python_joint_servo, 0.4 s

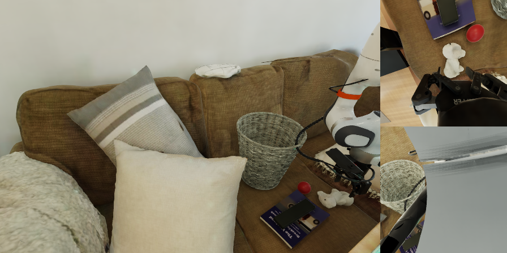R joints -21 52 0 -130 111 180 -23, 288 -194 116, -1 2 -100, 94 -34 -1, 80. Camera 60 699 842, 70 -44 -56, -51 -86 3
arm.servo_j([-0.368, 0.904, 0.007, -2.265, 1.939, 3.137, -0.402])
arm.gripper.move(0.080)

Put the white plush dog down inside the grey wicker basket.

arm.servo_j([-0.223, 1.085, -0.101, -2.116, 2.103, 3.046, -0.482])
